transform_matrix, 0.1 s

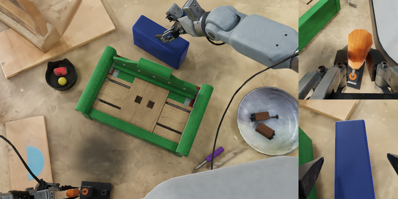R 654 -102 200, 47 47 -74, 71 -71 0, 92. L 133 273 264, 0 -76 -65, -100 1 -1, 22. Camera 109 56 1221, 26 -5 -96, -20 -98 0
right matrix: 0.528 0.706 0.471 0.654 0.523 -0.708 0.475 -0.102 0.669 -0.004 -0.743 0.200; gripper: 0.092
left matrix: -0.011 -1.000 -0.003 0.133 -0.650 0.010 -0.760 0.273 0.760 -0.007 -0.650 0.264; gripper: 0.022

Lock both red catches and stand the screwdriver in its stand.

right matrix: 0.528 0.706 0.471 0.654 0.523 -0.708 0.474 -0.102 0.669 -0.004 -0.744 0.201
left matrix: -0.010 -1.000 -0.001 0.133 -0.650 0.008 -0.760 0.273 0.760 -0.007 -0.650 0.240; gripper: 0.009
